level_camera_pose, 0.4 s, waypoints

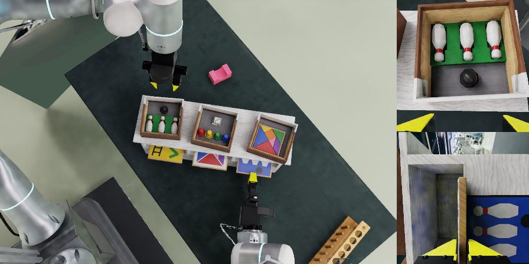R 185 1443 271, 12 0 99, 0 100 0, 6. L -106 1283 545, -4 96 -29, -99 0 15, 50. Camera 1533, 0 96 29, 100 0 0
R546861318512500599500600500006 L474821386496596471401500515050

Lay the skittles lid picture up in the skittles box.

R546860318512500599500600500000 L473821386496596471401500516050
